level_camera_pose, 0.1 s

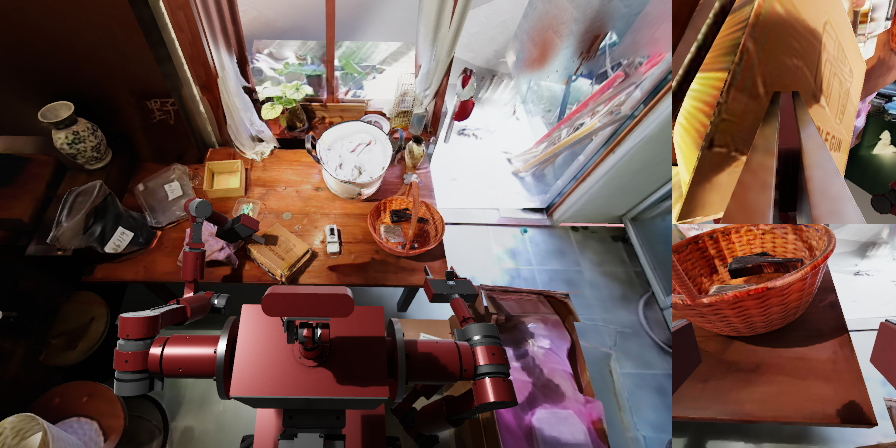R 385 1219 530, -10 46 88, 99 14 4, 91. L -274 1244 658, 66 75 -4, 75 -67 -3, 0. Camera 1350, 1 86 51, 100 -1 0
R596805382490546588599514504091 L432811415566575496575433497000

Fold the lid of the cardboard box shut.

R596804383490545589599514504092 L431813414565576496576435496000
